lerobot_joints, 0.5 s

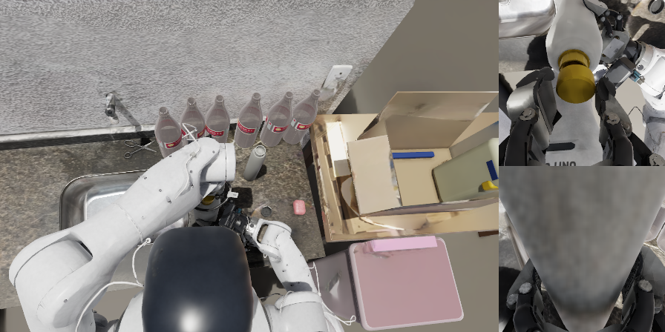R joints -100 -60 79 -128 -59 -35 19, 334 -33 136, 48 88 -6, 88 -48 1, 85. L joints 106 96 -138 -83 -94 46 -68, 327 -42 313, -1 0 -100, 0 -100 0, 37. Camera 102 -21 1194, 32 -15 -94, -8 -99 13
{"right_j1.pos": -100.2, "right_j2.pos": -60.3, "right_j3.pos": 79.4, "right_j4.pos": -128.0, "right_j5.pos": -58.7, "right_j6.pos": -35.2, "right_j7.pos": 18.6, "right_grip.pos": 70, "left_j1.pos": 105.5, "left_j2.pos": 95.9, "left_j3.pos": -138.0, "left_j4.pos": -83.2, "left_j5.pos": -94.3, "left_j6.pos": 46.3, "left_j7.pos": -67.9, "left_grip.pos": 31}

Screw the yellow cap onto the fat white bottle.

{"right_j1.pos": -100.2, "right_j2.pos": -60.3, "right_j3.pos": 79.5, "right_j4.pos": -128.0, "right_j5.pos": -58.6, "right_j6.pos": -35.2, "right_j7.pos": 18.6, "right_grip.pos": 37, "left_j1.pos": 103.7, "left_j2.pos": 98.5, "left_j3.pos": -134.5, "left_j4.pos": -85.2, "left_j5.pos": -99.5, "left_j6.pos": 43.0, "left_j7.pos": -64.6, "left_grip.pos": 0}
